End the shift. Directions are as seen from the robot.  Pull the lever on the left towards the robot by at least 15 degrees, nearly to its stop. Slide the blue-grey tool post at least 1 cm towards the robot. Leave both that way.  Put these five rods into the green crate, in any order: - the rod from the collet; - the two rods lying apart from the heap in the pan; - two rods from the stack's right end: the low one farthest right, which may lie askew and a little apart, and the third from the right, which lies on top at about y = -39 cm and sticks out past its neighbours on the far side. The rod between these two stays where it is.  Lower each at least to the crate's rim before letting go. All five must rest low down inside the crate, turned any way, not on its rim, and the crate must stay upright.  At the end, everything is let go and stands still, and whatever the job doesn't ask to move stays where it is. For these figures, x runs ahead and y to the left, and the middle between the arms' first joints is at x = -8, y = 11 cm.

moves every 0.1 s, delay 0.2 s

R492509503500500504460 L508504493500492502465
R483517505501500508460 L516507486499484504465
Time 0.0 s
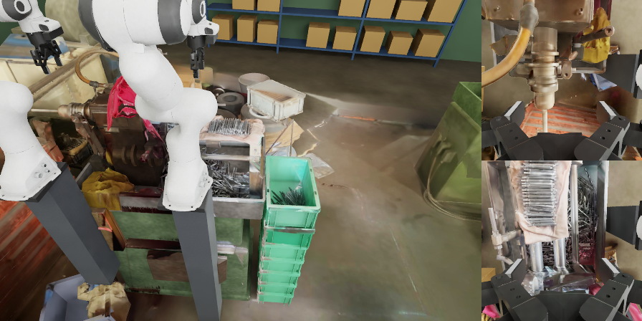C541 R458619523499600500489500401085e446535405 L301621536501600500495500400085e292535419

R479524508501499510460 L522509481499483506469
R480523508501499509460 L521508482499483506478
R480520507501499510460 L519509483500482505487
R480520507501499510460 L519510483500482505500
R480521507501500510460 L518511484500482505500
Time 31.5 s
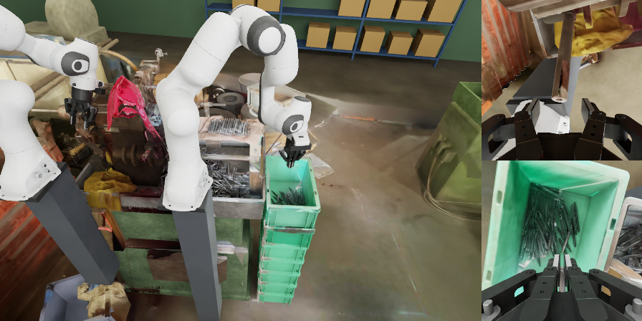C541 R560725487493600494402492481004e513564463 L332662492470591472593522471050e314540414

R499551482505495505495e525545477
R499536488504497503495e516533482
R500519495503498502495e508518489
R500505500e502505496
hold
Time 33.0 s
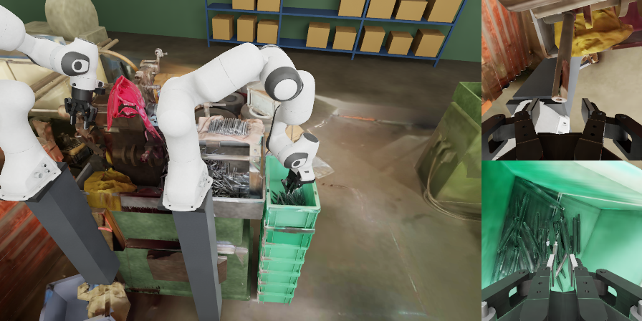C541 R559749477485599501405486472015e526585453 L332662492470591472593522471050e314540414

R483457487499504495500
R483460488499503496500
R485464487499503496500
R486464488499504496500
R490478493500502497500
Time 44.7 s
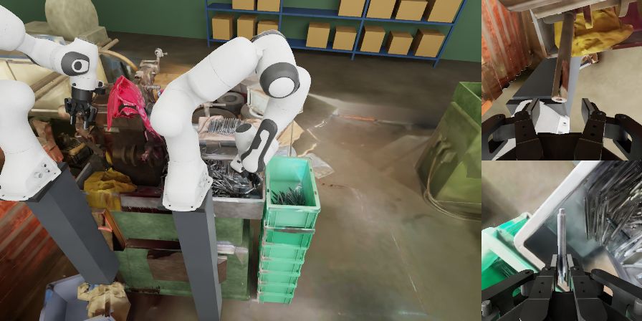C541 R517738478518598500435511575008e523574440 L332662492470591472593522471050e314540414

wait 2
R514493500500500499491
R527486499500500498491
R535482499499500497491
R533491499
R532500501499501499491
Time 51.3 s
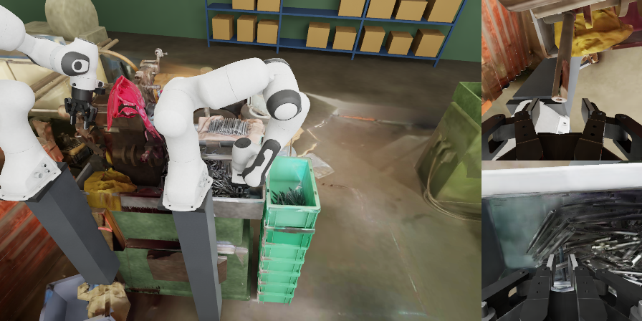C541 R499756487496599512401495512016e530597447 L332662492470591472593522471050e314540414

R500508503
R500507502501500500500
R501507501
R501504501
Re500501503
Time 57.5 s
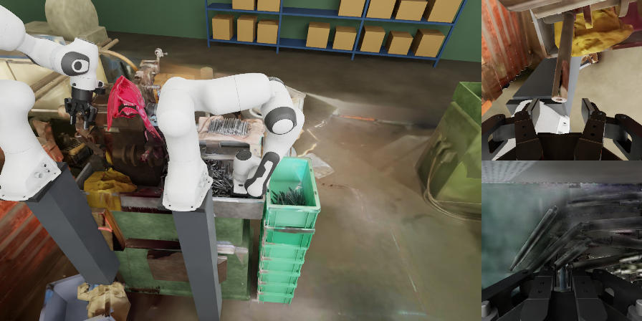C541 R499776489494599511400494507010e529616455 L332662492470591472593522471050e314540414

R500500500500500500491
R500500500500500500491
R500501500
R500498500
R500496499
R500493498
R500490497
R500488497
R502488498
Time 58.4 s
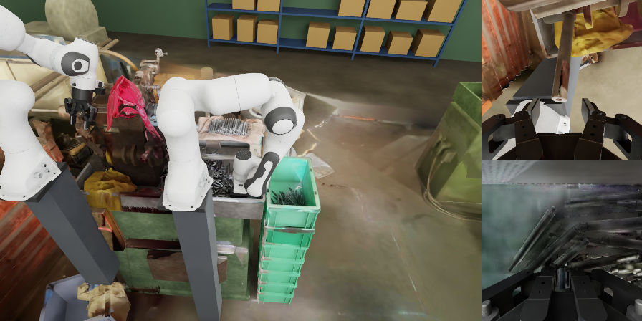C541 R498775489494599511401493507009e529615455 L332662492470591472593522471050e314540414

R503488499
R503487499
R503486499
R503485499
R503484498
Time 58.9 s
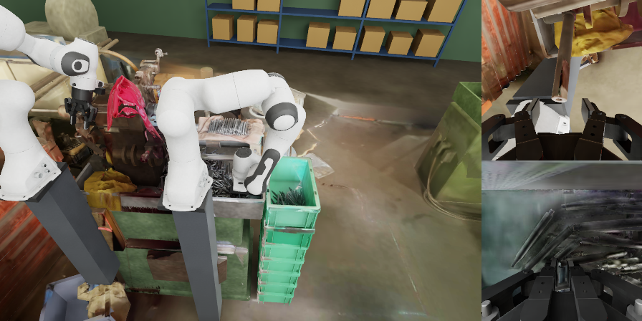C541 R498770488493599511401493507009e530611454 L332662492470591472593522471050e314540414

R503483498
R503483495
R502482492
R501482488
R502482486
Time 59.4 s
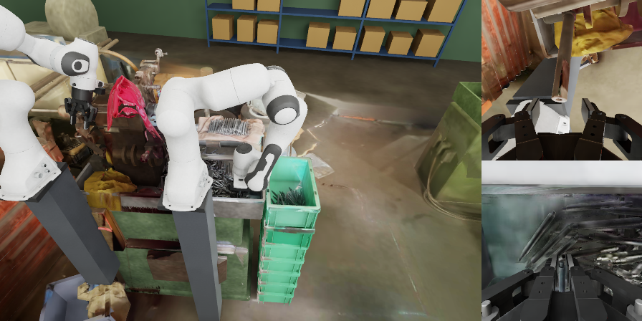C541 R498763486493599511401493507009e530604452 L332662492470591472593522471050e314540414

R503488491
R502494497
R502498501
R502498501
R502498501
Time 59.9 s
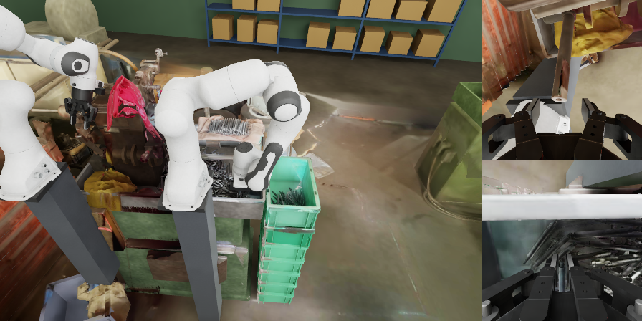C541 R498759482493599511401493507009e530599449 L332662492470591472593522471050e314540414

R502498500
R502498500
R501498500
hold
hold
hold
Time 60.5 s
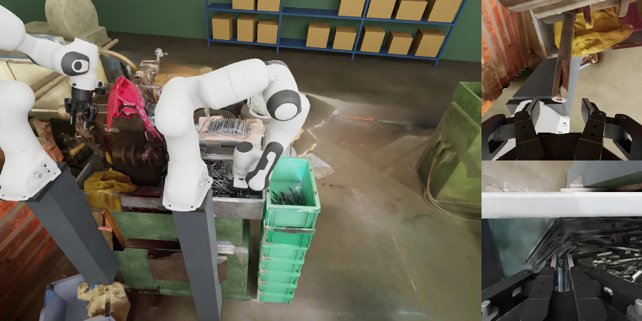C541 R499759483494599511400493507009e530598449 L332662492470591472593522471050e314540414

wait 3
R496482489498505499491
R492465477497511497491
R491454473496515494491
R492457478496516493491
R496467487497517494491e488468466
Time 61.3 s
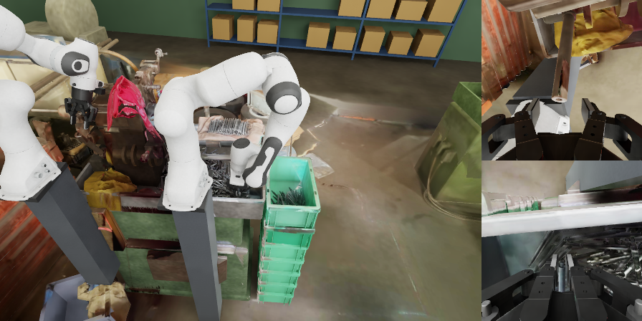C541 R496747475499600508402497521009e528588444 L332662492470591472593522471050e314540414

R501471492497517494491e487472471
R517478494498515494491
R528483493498513495491
R528489499499509496491
R527494502500506498491
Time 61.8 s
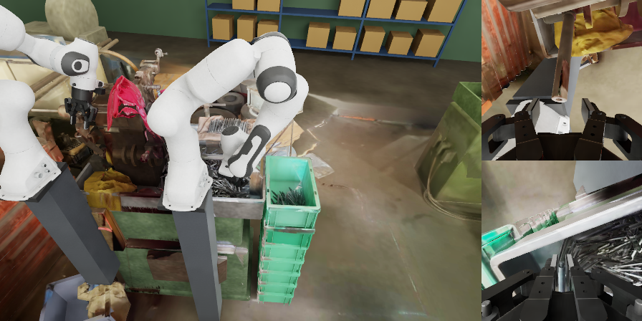C541 R500734470510599502412508546009e522573432 L332662492470591472593522471050e314540414

R529498500500505499491
R535498500500505499491
R534498500500504499491
R532499500499504499491
R533501501499503499491
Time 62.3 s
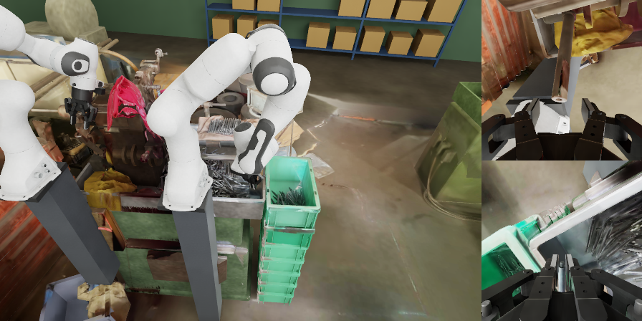C541 R518731471516599501419513557009e520568433 L332662492470591472593522471050e314540414

R534501503500503499491
R534501504
R532502503500502500491
R531509504
R530514506500502500491
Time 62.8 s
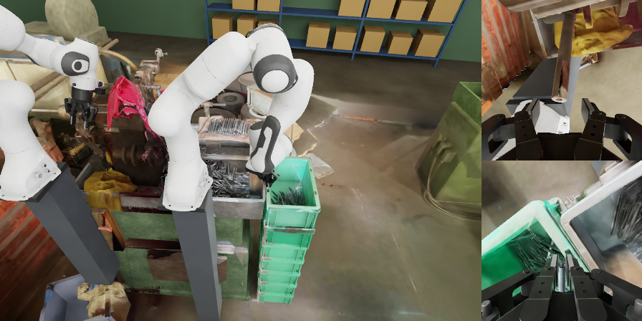C541 R534730472519598500422515561009e520569435 L332662492470591472593522471050e314540414

R529516506
R519518504
R509519502e508518510
R503519501500501501491e508518510
R505515502
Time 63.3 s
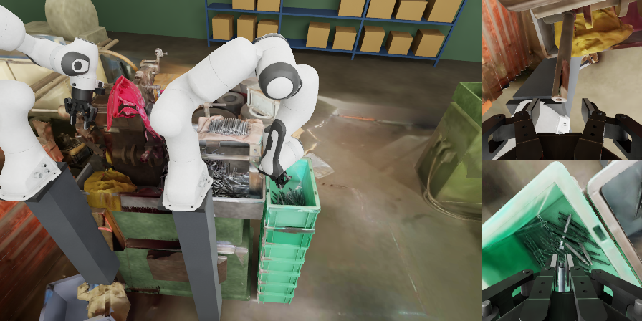C541 R547737475519598500423515562009e524575438 L332662492470591472593522471050e314540414

R505511502
R503510499
R503509499
R504508500
R503506500
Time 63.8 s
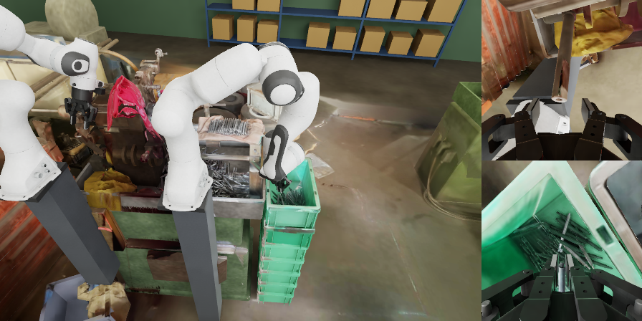C541 R548743476518598500424514563009e526582441 L332662492470591472593522471050e314540414

R501507500
R500507499
R501506499500500499514e501505505
R501503499501500499511e501502506
R501501500500500500511
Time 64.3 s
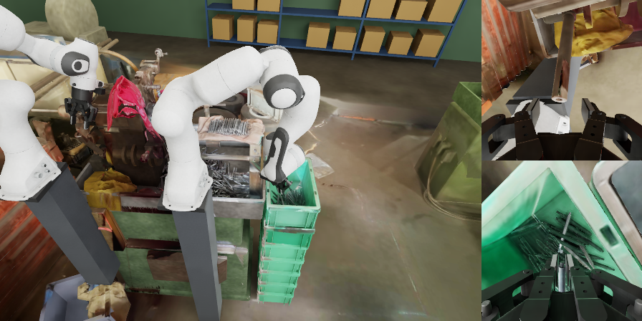C541 R549746476519598500424515563009e527584441 L332662492470591472593522471050e314540414

hold
hold
hold
R500501498
hold
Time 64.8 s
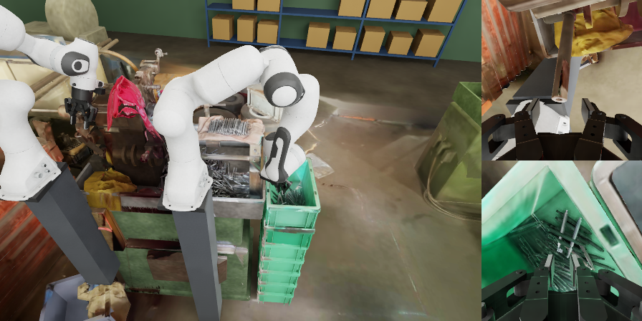C541 R549746476519598500424515563020e527584443 L332662492470591472593522471050e314540414

hold
hold
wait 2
R501483500
R500465500
R500451500
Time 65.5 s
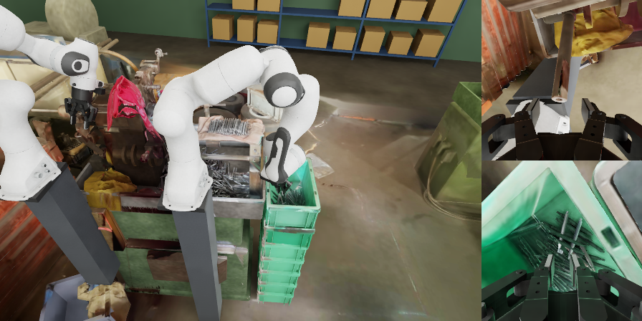C541 R549746476519598500424514563020e527583443 L332662492470591472593522471050e314540414

R498453499
R497477499
R498494498
R498504498
R500502499
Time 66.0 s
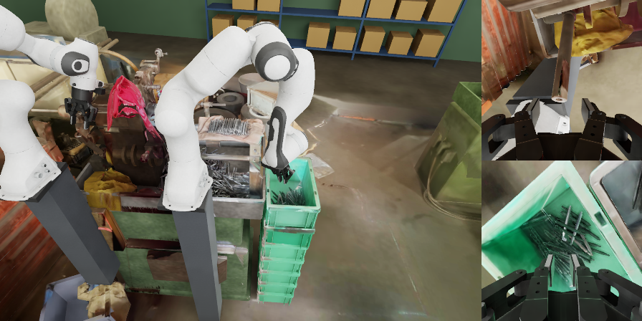C541 R549728476519598500424515563020e520568447 L332662492470591472593522471050e314540414

hold
hold
hold
hold
hold
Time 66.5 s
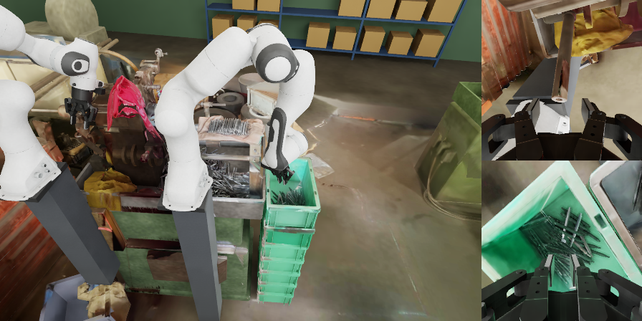C541 R549729476519598500424514563020e520569447 L332662492470591472593522471050e314540414

hold
hold
hold
hold
hold
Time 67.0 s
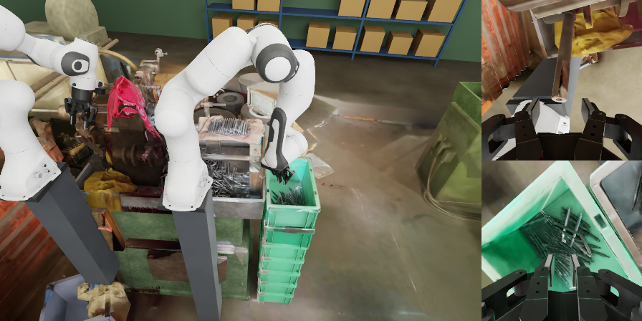C541 R549729476519598500424514563020e520568446 L332662492470591472593522471050e314540414

hold
hold
hold
hold
hold
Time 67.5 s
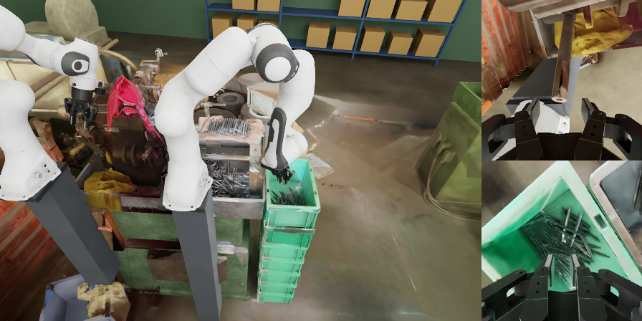C541 R549729476519598500424515563020e520568446 L332662492470591472593522471050e314540414

done
